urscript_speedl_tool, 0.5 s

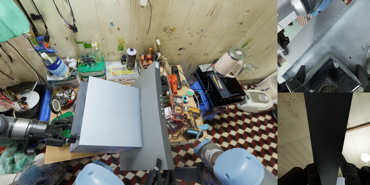R 153 602 27, 14 -38 91, -91 -41 -4, 38. L -212 652 136, 90 43 0, -30 64 70, 88. Camera 979, 8 87 48, 100 -9 0

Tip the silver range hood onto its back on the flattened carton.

speedl(in_tool([-0.015, -0.014, 0.024, 0.03, 0.02, 0.01]), a=5) # right
rq_move(178) # right
speedl(in_tool([-0.023, 0.003, 0.001, -0.01, 0.00, -0.03]), a=5) # left
rq_move(1) # left
